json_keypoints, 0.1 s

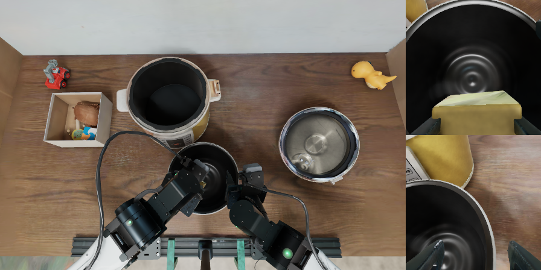R 227 -91 196, 80 21 -56, 14 -98 -16, 51. L 199 35 215, 38 -35 -85, -58 -81 7, 46. Camera 156 0 858, 27 1 -96, 0 -100 -1
{"right": {"points": [130.4, -116.5, 263.2, 221.4, -56.5, 201.9, 231.7, -125.7, 190.3]}, "left": {"points": [153.4, 77.4, 317.3, 180.2, 8.5, 217.2, 218.3, 62.1, 212.3]}}

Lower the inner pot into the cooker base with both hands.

{"right": {"points": [128.8, -117.2, 263.7, 220.4, -62.3, 198.5, 231.5, -131.7, 193.8]}, "left": {"points": [154.2, 70.9, 321.8, 186.0, 9.3, 220.0, 219.6, 53.7, 218.8]}}
